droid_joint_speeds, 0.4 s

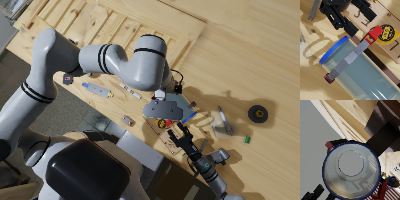R joints -9 100 -95 -69 -49 -86 195, 254 -125 126, 35 94 0, -62 24 -74, 63. L joints -102 -93 117 59 100 100 -95, 363 -36 201, 15 -9 -98, -41 90 -14, 40. Camera 228 -95 763, 11 19 -97, 54 -84 -10

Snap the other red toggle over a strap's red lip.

[-0.26, 0.14, 0.10, -0.32, -0.12, 0.18, -0.49, 0.81, 0.00, 0.00, 0.00, 0.00, 0.00, 0.00, 0.00, 0.38]
